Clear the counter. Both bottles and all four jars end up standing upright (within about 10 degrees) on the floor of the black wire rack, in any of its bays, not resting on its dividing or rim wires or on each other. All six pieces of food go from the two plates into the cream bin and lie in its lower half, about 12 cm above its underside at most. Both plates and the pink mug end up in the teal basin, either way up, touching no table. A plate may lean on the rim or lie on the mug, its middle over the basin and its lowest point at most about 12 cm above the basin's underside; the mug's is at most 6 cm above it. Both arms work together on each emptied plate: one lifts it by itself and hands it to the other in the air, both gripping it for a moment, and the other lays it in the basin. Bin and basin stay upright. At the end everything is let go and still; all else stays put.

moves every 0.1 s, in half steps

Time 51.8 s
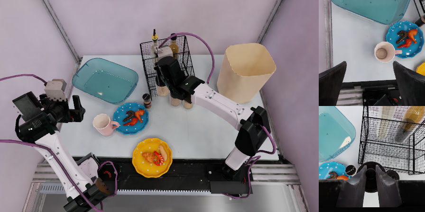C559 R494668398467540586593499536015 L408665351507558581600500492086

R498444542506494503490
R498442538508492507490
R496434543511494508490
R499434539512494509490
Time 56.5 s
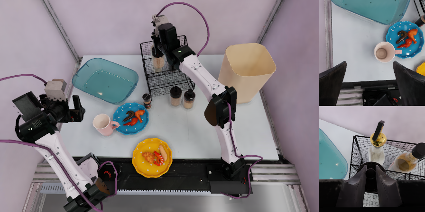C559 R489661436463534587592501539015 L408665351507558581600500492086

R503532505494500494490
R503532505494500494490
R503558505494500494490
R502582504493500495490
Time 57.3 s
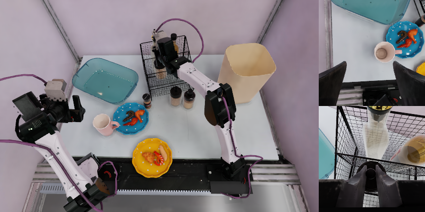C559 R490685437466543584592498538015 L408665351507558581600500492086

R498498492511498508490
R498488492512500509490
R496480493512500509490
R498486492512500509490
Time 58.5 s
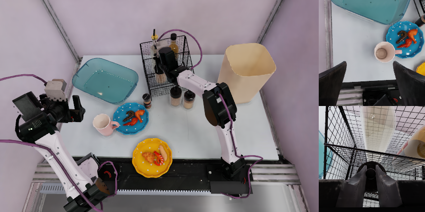C559 R490694437465538586592499538015 L408665351507558581600500492086

R499504489
R500504488
R500504488
R500504488
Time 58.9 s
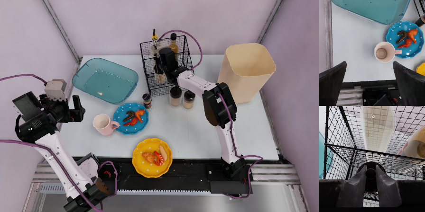C559 R490694437465537586592499538015 L408665351507558581600500492086

R500504488
R500504488
R500504491
R501504493
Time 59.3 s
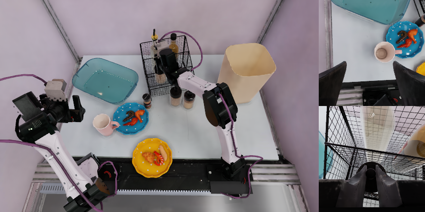C559 R490694437464535586592500538015 L408665351507558581600500492086

R503504494
R503504494
R503504494
R503504496
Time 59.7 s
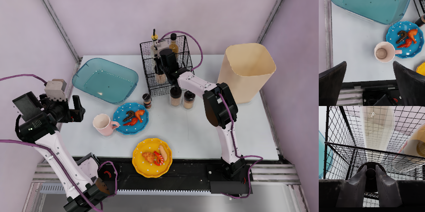C559 R490694437464536586592500538015 L408665351507558581600500492086

R503504496
R503504496
R503504496
R501504497
R501504497
R502504499
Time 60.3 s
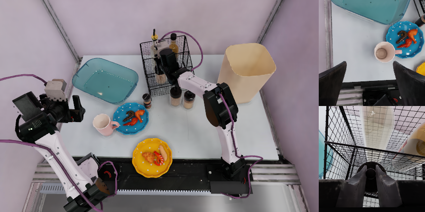C559 R491694436465536586592500538015 L408665351507558581600500492086

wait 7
R500504500499500498531
R500504500499500498531
R500502500500500500528
R496496502
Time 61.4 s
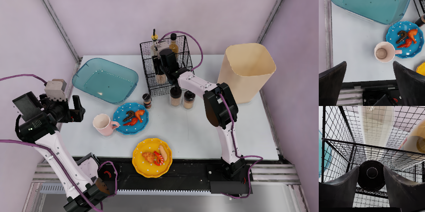C559 R491695436465538586593499538045 L408665351507558581600500492086

R496494505
R495494503
R495494503
R504468486
R512442468
R523414446503498501505
R529394432501496502505
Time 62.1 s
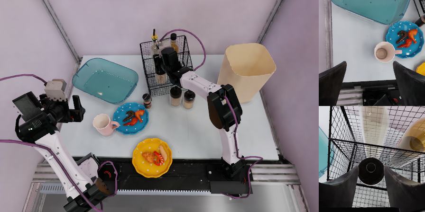C559 R493687432465536586593500538048 L408665351507558581600500492086

R542422427500490500500
R552468425494482497500
R562520429489476492500
R565542436487472489500
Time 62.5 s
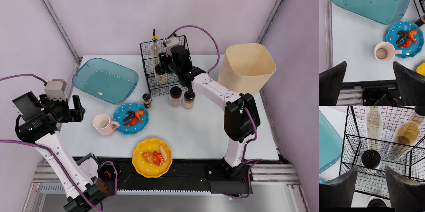C559 R501676420459534584590501544049 L408665351507558581600500492086

R571540442490470490500
R567526440494468494500
R561514437498464496500
R556512435499464498500
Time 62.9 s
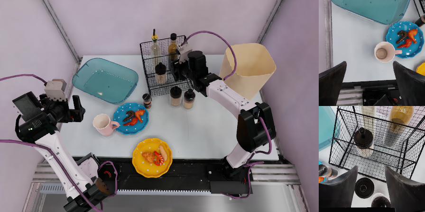C559 R514679411451538579585501552049 L408665351507558581600500492086

R552516437499462498500
R551524435499462498500
R550534434499460498500
R549540432497460499500
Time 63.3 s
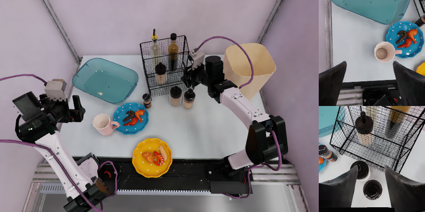C559 R524680403442537573578501562049 L408665351507558581600500492086

R528532448497468499500
R521536454498468501500
R514542458498468501500
R522550461497470499500
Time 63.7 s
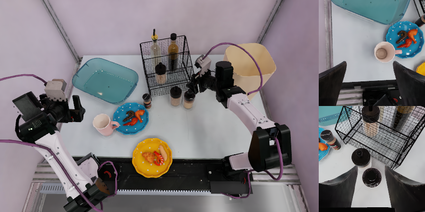C559 R529683397435536566572501570049 L408665351507558581600500492086

R517536472498476501500
R506526478501478502500
R503526480501480502500
R504530482501482502500
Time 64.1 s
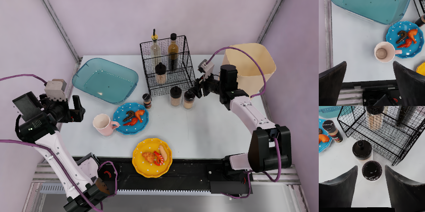C559 R532688393430537561566502575049 L408665351507558581600500492086

R507528487501484502500
R505522488503484501500
R504520491503484501500
R504524491501486502500
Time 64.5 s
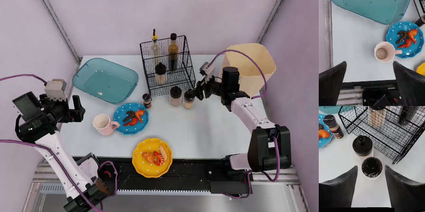C559 R534690392428536559564501577049 L408665351507558581600500492086

R504524491501488502500
R501522493499488503500
R499516494498490501500
R498512496498490501500
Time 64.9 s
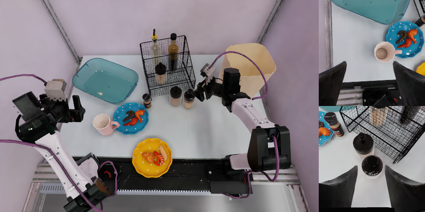C559 R534691391427536558562501578049 L408665351507558581600500492086

R498514496498492501500
R498514496498492501500
R499514498496494502500
R499514498
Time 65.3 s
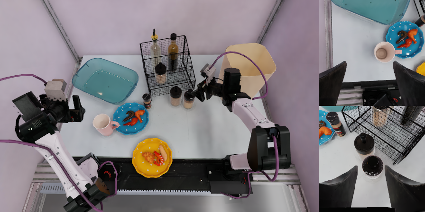C559 R534692391425535556560500580049 L408665351507558581600500492086

R500514500
R500508500
hold
hold
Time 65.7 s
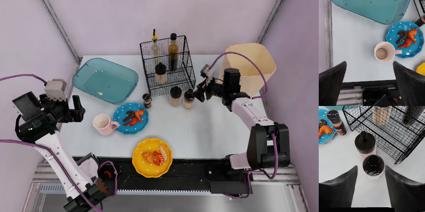C559 R534693391424536555559502581049 L408665351507558581600500492086

hold
R490516508500496500500
R480532518500492500500
R481530515500492500500
R476530515500490500500
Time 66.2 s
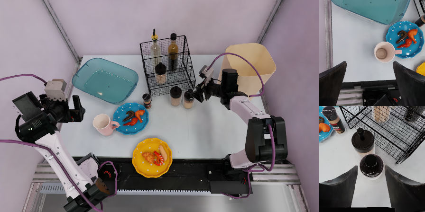C559 R534698393424537553558504581049 L408665351507558581600500492086

R475516512504488500500
R471514514507488501500
R472510511506488499500
R472502511507490501500
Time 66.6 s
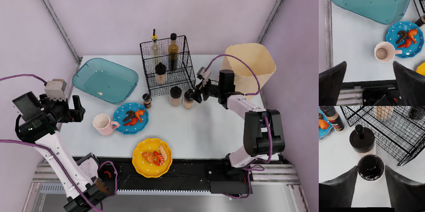C559 R532703395422538550555504583049 L408665351507558581600500492086

R474498510507490501500
R475496512507490501500
R477498513507490501500
R475496514507490501500
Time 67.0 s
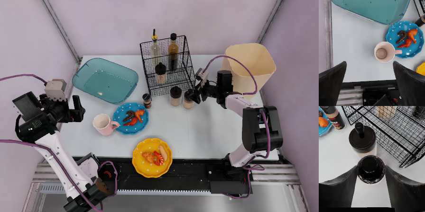C559 R530706396421538548553504585049 L408665351507558581600500492086

R475490514507490501500
R479488512505492502500
R482486508504494500500
R484486504
